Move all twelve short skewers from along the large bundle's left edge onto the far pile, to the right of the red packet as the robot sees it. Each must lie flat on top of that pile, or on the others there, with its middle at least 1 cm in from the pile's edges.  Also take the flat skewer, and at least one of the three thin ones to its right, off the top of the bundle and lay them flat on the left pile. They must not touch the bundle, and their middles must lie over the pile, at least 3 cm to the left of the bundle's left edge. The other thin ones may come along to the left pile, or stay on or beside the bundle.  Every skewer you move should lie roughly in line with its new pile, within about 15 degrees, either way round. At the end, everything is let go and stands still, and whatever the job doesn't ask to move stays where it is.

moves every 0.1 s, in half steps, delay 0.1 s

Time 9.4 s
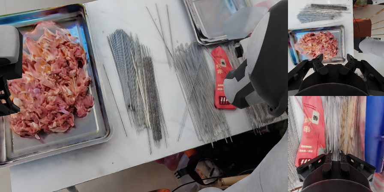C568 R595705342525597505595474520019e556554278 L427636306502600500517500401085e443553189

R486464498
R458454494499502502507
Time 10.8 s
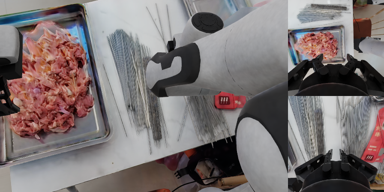C568 R526696335492600498599509514026e546548261 L427636306502600500517500401085e443553189

R414528496498502512500
R443534499
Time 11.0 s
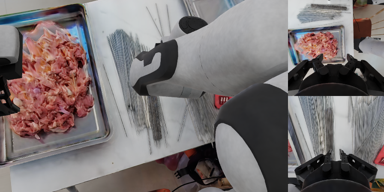C568 R515698334486599498598514513026e542549264 L427636306502600500517500401085e443553189

R460538501
R483532502
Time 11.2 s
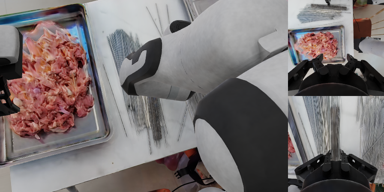C568 R510702334485599497598515513026e538551268 L427636306502600500517500401085e443553189

R493522502
R499508504
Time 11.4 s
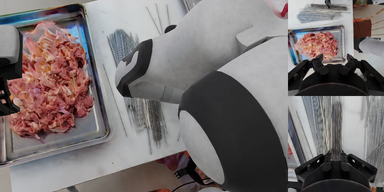C568 R508705334485599497598515513026e535552270 L427636306502600500517500401085e443553189

hold
hold
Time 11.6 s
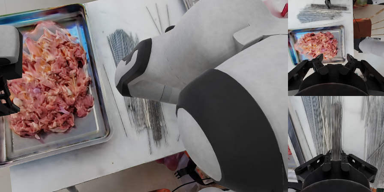C568 R508705334485599497598515513026e535552271 L427636306502600500517500401085e443553189

hold
hold
R499504502
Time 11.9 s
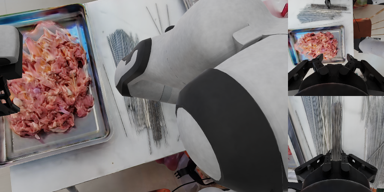C568 R508706334485599497598515513026e535552271 L427636306502600500517500401085e443553189

R497504500
R497506500
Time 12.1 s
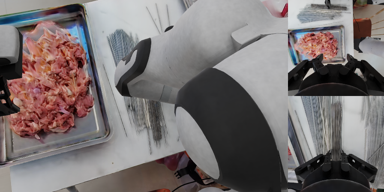C568 R508706334485599497598515513026e535553271 L427636306502600500517500401085e443553189

R497506500
R500506500
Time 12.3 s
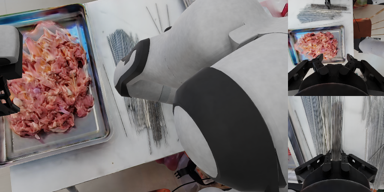C568 R507706334485599497598515513026e534553272 L427636306502600500517500401085e443553189

R500504500
R500504500
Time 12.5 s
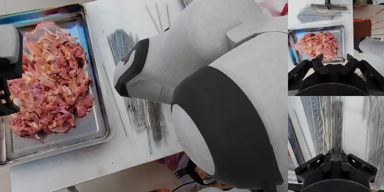C568 R507707334485599497598515513026e534553272 L427636306502600500517500401085e443553189

R499504502
R499506502
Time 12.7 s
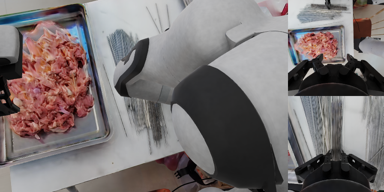C568 R508707334485599497598515513026e534553272 L427636306502600500517500401085e443553189

R500500500
hold
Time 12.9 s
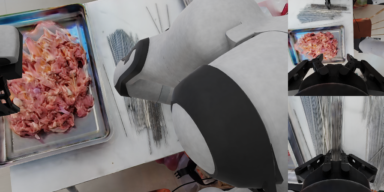C568 R508707334485599497598516513026e534553272 L427636306502600500517500401085e443553189

hold
hold
R500500500500500500474
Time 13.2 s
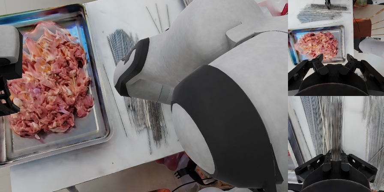C568 R508707334485599497598516513026e534553272 L427636306502600500517500401085e443553189

R500500500500500500474
R500502500500500500477
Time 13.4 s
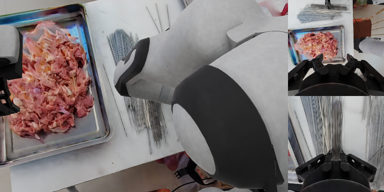C568 R508707334485599498598516513018e534553272 L427636306502600500517500401085e443553189

R498504499500500500486
R497504497500500500492
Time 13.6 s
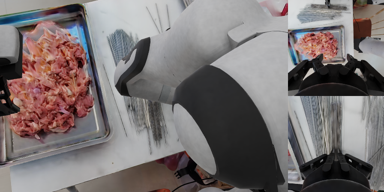C568 R508707334484599498598516513006e534553272 L427636306502600500517500401085e443553189

R498500499
R496488502
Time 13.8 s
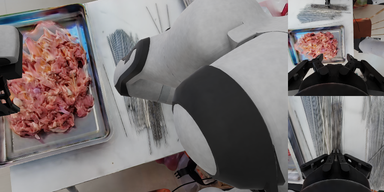C568 R508707334484599498598516513004e534553272 L427636306502600500517500401085e443553189

R492476504500500497500
R469464516500496487496
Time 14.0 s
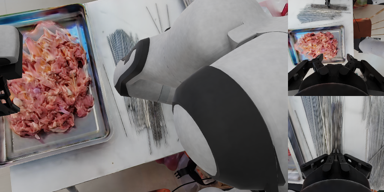C568 R507706334485599498598515513004e534553271 L427636306502600500517500401085e443553189

R451462527502492478496
R432480537503492471496
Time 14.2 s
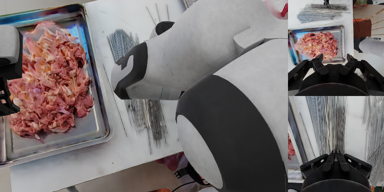C568 R503702336490599498598510516004e534552269 L427636306502600500517500401085e443553189

R433496540502492470496
R453516534502494476496
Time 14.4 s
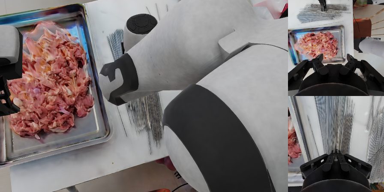C568 R495701339500600499598500519004e530553270 L427636306502600500517500401085e443553189

R467520527503498484496
R493516512502500494496
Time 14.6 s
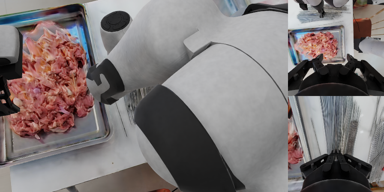C568 R490703343508600499597493521004e524557272 L427636306502600500517500401085e443553189

R502508507
R505500504
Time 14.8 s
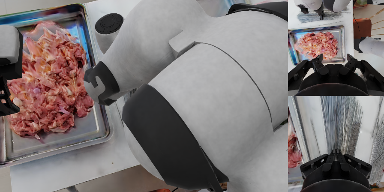C568 R489705343510600500597491521004e522558274 L427636306502600500517500401085e443553189

hold
hold
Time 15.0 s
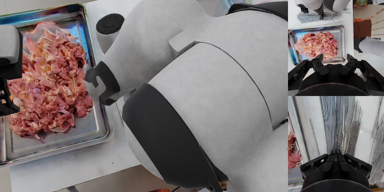C568 R489705344510600500597491521004e522558274 L427636306502600500517500401085e443553189

hold
hold
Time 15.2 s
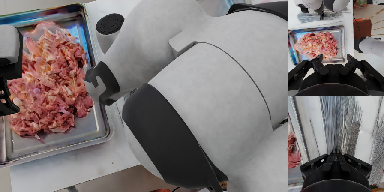C568 R489705344510600500597491521004e522558274 L427636306502600500517500401085e443553189

hold
hold
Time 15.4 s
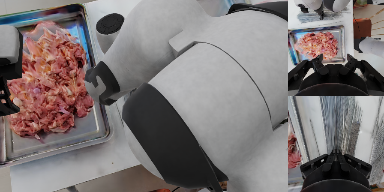C568 R489705344510600500597491521004e522558274 L427636306502600500517500401085e443553189

hold
R501498498500500500514
R501498498500500500510
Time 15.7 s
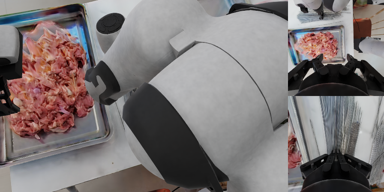C568 R489705344509600500597491521005e522558274 L427636306502600500517500401085e443553189

R501500498500500500509
R498500499
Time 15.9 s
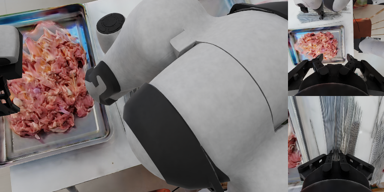C568 R489705344509600500597491521014e522558274 L427636306502600500517500401085e443553189

R493502496
R487502497
